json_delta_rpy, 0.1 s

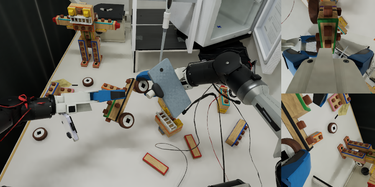R 320 -60 228, 36 68 -64, 43 49 76, 48. L 289 34 214, 39 -85 -34, 56 52 -65, 29. Camera -136 -16 705, 66 -5 -75, -3 -100 5

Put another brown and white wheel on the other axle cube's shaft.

{"right": {"position": {"x": 1.7, "y": 0.5, "z": -3.9}, "rotation": {"roll": -0.1, "pitch": 0.1, "yaw": 0.0}, "grip": 0.03}, "left": {"position": {"x": -7.0, "y": -5.6, "z": 5.4}, "rotation": {"roll": -0.7, "pitch": -0.2, "yaw": -1.5}, "grip": 0.00}}
